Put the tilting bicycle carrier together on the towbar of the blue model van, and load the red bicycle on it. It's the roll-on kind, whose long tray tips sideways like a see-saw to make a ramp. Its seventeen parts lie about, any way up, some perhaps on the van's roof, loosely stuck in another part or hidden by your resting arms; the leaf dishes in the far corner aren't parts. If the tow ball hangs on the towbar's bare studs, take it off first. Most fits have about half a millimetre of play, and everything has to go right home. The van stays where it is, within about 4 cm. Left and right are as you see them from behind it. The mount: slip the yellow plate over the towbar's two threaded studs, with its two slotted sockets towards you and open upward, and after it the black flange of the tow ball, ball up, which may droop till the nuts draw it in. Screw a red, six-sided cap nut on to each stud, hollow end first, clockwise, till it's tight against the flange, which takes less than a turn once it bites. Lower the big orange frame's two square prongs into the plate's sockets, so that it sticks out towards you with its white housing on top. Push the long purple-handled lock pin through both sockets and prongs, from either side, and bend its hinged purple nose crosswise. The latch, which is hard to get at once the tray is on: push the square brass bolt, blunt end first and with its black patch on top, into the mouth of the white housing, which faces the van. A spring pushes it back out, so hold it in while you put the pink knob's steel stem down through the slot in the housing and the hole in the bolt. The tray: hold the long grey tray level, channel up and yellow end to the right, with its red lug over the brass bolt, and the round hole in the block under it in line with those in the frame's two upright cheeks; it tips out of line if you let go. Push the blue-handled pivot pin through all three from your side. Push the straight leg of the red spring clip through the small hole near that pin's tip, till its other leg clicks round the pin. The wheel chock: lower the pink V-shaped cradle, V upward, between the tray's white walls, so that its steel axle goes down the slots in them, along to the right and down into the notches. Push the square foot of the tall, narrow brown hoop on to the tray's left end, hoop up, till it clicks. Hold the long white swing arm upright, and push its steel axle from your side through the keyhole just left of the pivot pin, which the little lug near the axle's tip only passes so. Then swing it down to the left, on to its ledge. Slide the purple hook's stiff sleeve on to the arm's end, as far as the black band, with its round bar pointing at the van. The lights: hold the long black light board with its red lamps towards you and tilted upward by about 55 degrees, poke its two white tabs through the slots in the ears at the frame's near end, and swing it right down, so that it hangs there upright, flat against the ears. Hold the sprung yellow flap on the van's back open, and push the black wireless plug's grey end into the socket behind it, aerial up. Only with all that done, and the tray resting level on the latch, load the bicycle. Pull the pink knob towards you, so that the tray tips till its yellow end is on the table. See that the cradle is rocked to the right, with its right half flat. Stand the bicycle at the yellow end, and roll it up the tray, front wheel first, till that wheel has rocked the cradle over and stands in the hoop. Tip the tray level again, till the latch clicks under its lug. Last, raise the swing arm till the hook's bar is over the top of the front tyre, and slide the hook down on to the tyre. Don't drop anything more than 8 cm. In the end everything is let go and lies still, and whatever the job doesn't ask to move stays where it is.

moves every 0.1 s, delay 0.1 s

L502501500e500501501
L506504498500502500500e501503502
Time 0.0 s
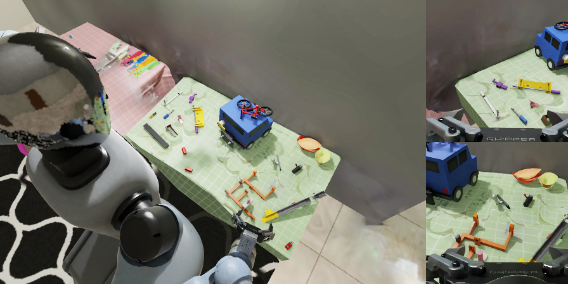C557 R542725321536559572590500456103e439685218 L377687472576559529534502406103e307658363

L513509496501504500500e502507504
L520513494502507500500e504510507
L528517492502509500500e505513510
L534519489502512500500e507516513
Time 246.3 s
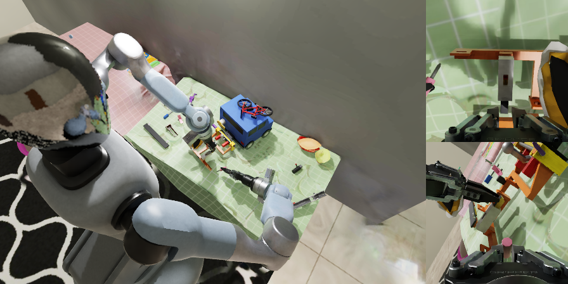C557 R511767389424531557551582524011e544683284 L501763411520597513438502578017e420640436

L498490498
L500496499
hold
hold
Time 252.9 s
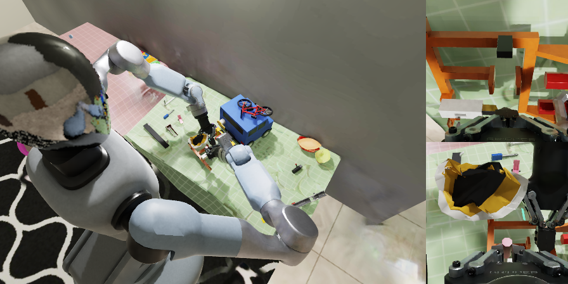C557 R492753406455570555579503561011e552665285 L505766413537573443580505559000e416647437

Re501496503
hold
hold
hold
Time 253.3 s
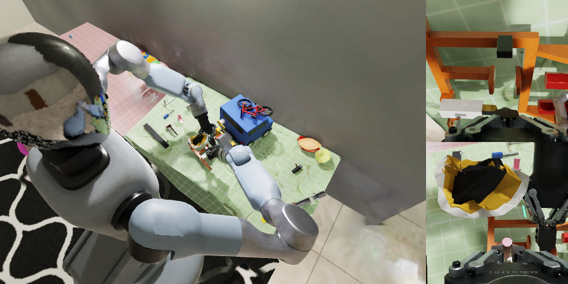C557 R492754406455571555579503561011e553665286 L505766413537573443580505559000e416647437

L497501498
L495501496
L495500497
L496499498
L495499497
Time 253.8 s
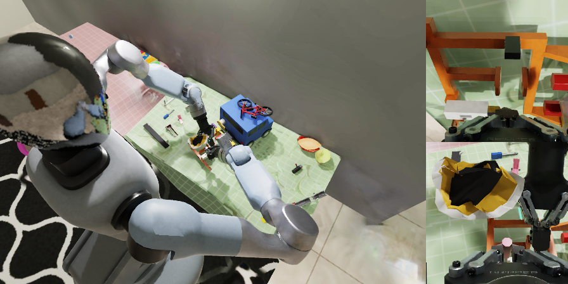C557 R492753406455571555579502561011e553665286 L503767412537573443581505559000e415647437

L496500498
L496500498
L495500497
L495500497
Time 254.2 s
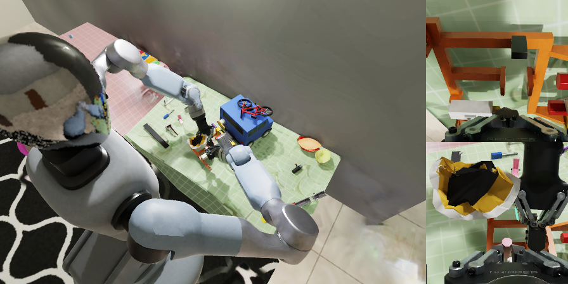C557 R492753406455571555579502561011e553665286 L502767410537573443581505559000e413646438

L497499499
hold
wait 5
R500502500500500499490
R499504500499500498490
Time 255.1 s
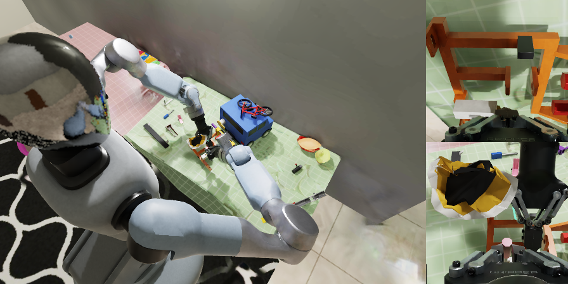C557 R492754407456571555579502561011e553665286 L501767410537573443580505559000e413646438

R498505500
R498504500
R500505499
R500506499
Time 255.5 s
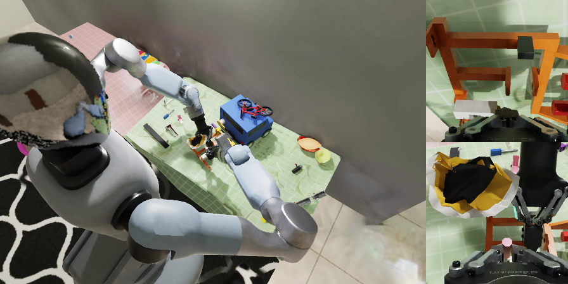C557 R492755407457572555579501561011e552665287 L501767410537573443580505559000e413646438

R500506499
R500506499
R500507499
R500509498
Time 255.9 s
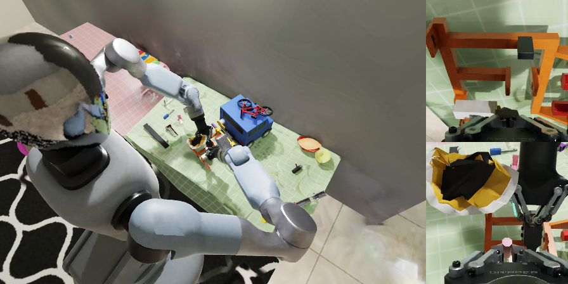C557 R492756407456571555579501561011e552666287 L501767410537573443580505559000e413646438

R500508497
R500507496
R501507496
R501507496
R500507496
R501507496
R501507496
R500507496
R500507496
R501507496
R501507496
R501507496
R501507496
R500505495500500500490
R500502495501500500490
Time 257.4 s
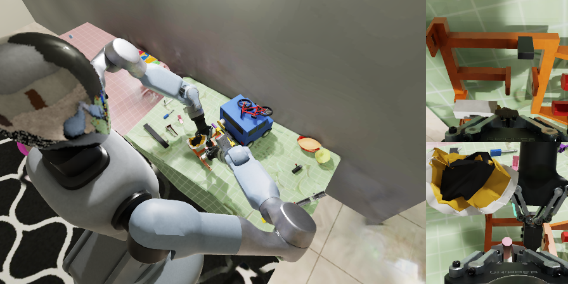C557 R492756408456570556579501562011e552666287 L501767410537573443580505559000e413646438

R499500495501500500490
R499499494501500501490
R499499495
R499501497
